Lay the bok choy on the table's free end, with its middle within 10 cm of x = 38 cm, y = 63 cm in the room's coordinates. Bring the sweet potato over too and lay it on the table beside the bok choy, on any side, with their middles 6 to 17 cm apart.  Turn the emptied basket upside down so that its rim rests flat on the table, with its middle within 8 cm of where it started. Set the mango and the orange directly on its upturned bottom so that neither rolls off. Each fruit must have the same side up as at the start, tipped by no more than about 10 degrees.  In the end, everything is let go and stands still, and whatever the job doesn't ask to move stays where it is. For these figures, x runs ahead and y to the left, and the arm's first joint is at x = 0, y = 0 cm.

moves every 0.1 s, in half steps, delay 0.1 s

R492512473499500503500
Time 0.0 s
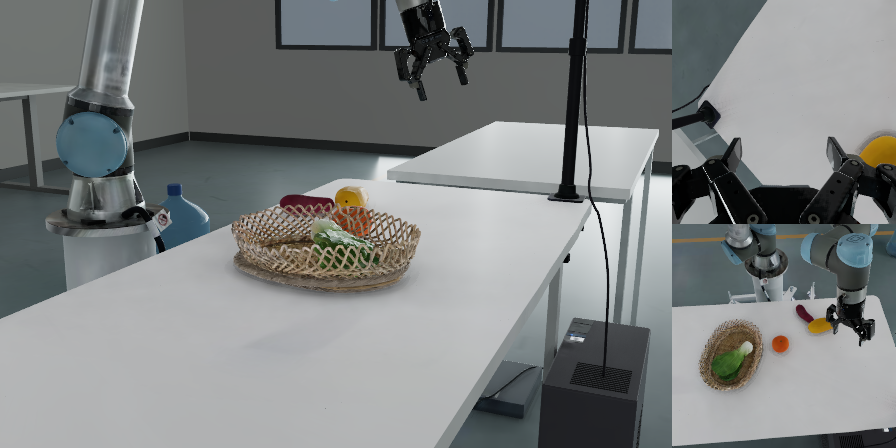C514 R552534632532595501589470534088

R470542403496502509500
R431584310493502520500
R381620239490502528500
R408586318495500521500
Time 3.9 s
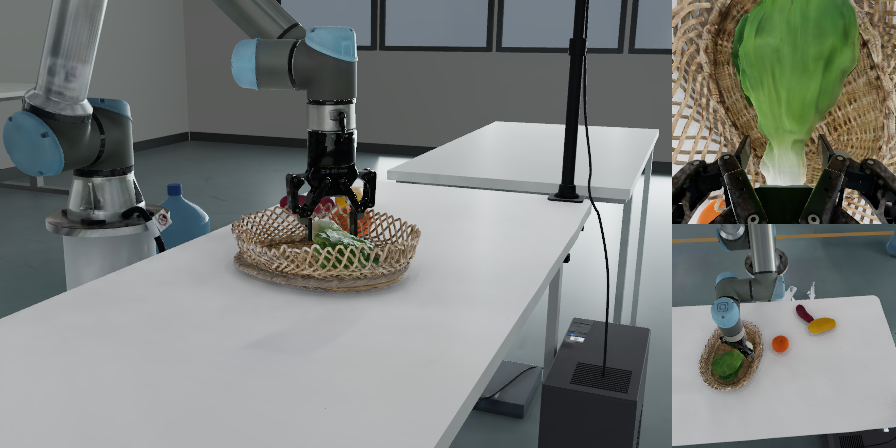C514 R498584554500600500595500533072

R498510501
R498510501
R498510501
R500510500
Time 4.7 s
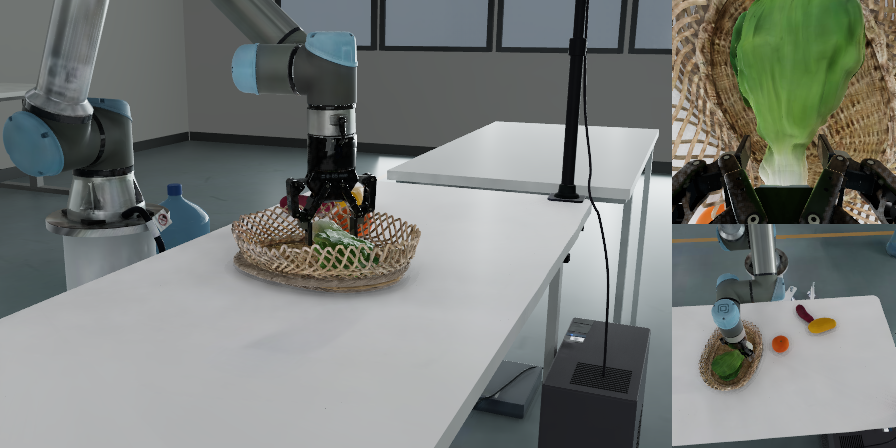C514 R498586554500600500595500533072

R498504501
hold
hold
R500502500500500500460
R500502500500500500460
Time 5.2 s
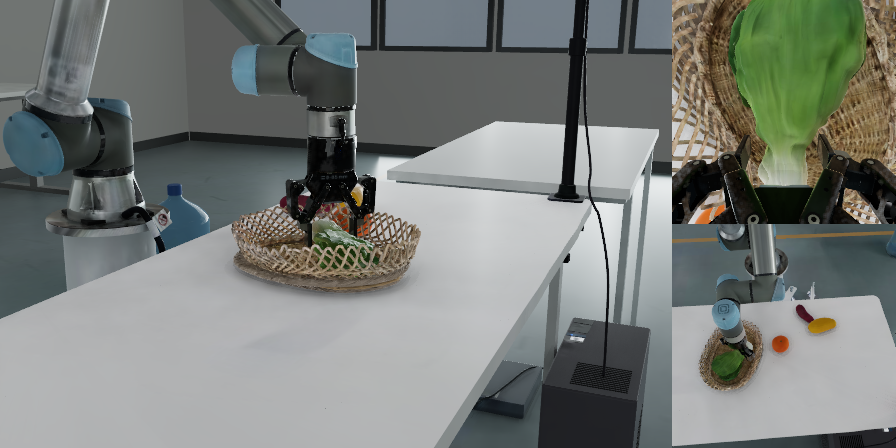C514 R498586554500600500595500533072

R500502500500500500460
R500502500500500500460
R500500500500500500460
R500500500500500500460
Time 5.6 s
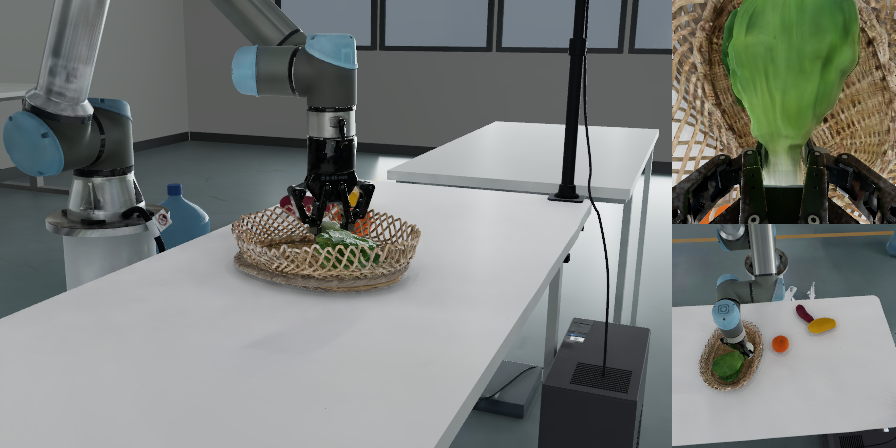C514 R498586554500600500595500533041

R500500500500500500460
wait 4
R500474500
R500448500
R499404498
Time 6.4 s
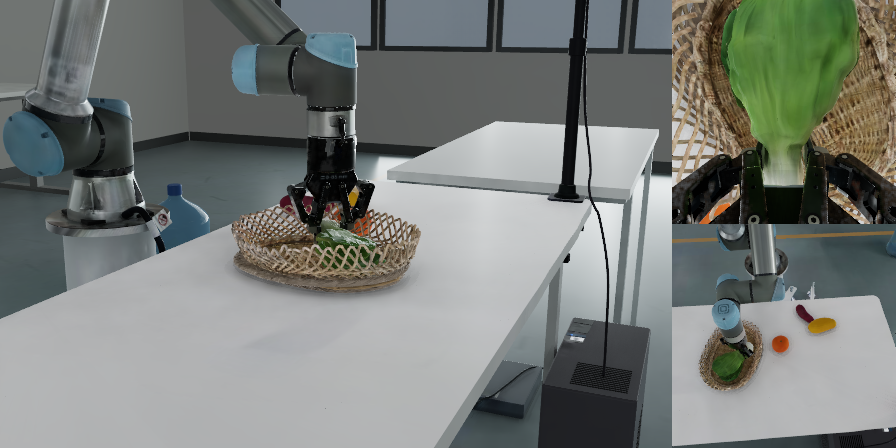C514 R498584554499600500595501533040

R501384497
R501388497
R502410499
R500452500
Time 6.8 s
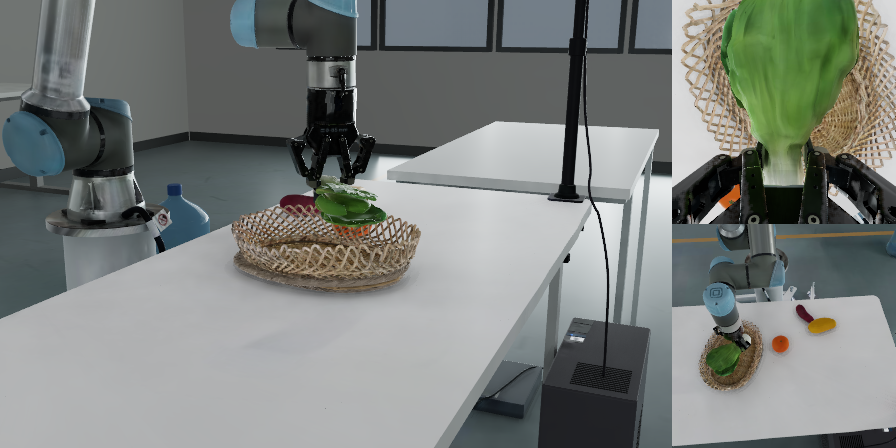C514 R498566554499600500595501533040

R500476500
hold
hold
R516498509
R560504543500496500490
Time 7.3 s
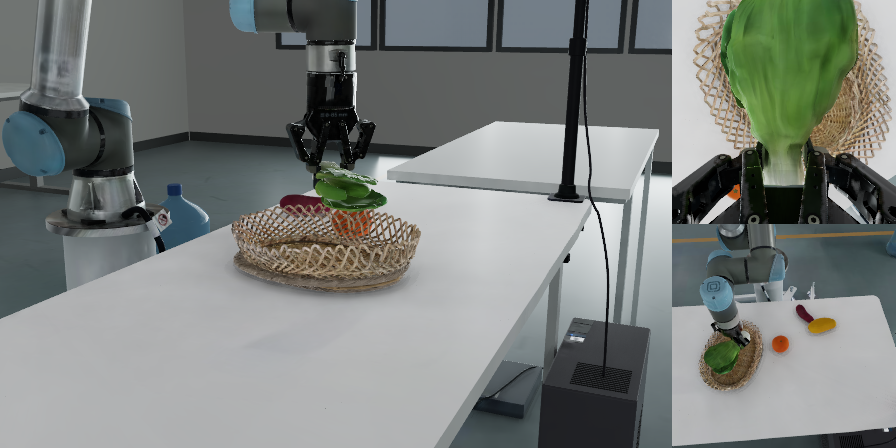C514 R498562554499600500595500533040

R622514595500492500490
R674526656500486500490
R702536713500484500490
R636526654500488500490
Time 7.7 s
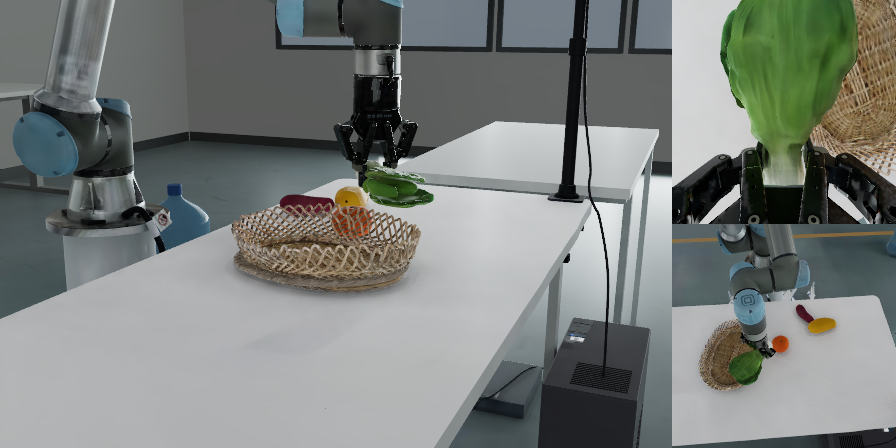C514 R520565573500600500593500538040

R631532686500488500490
R632542735500486500490
R617536712500486500490
R590540715500488500490
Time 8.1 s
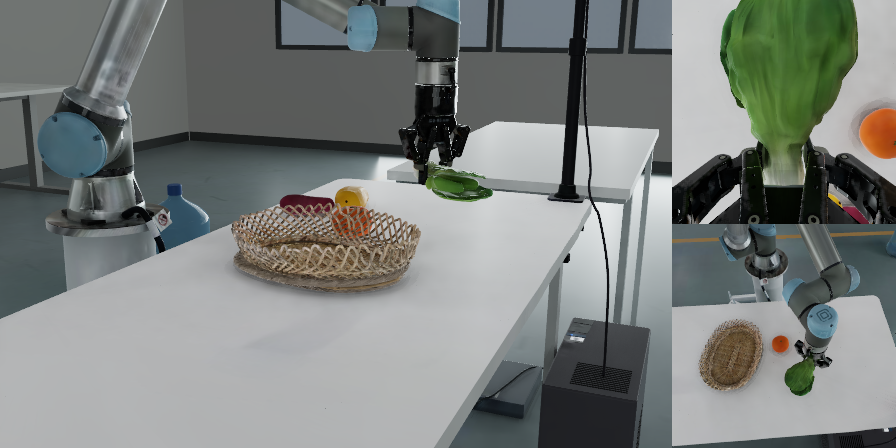C514 R546571612499600500589500546040

R572542737500488500490
R563538712500488500490
R536534679500490500490
R520532655500492500490
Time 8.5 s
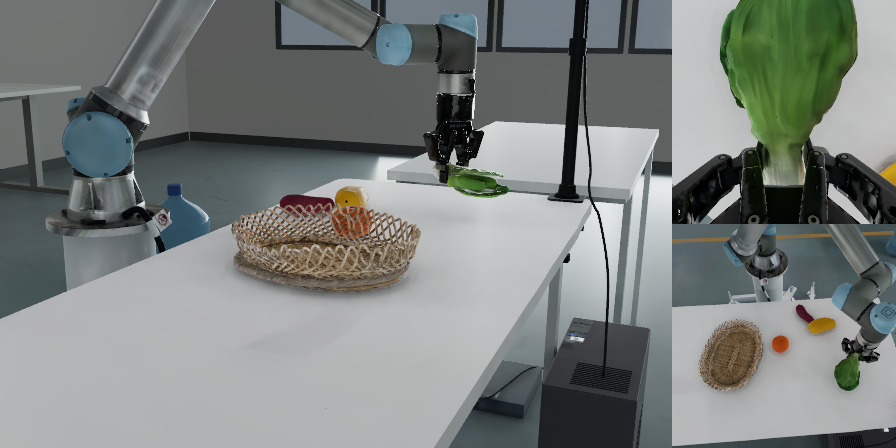C514 R558578649499600500585500552040

R519532660500492500490
R506514570
R502504517
hold
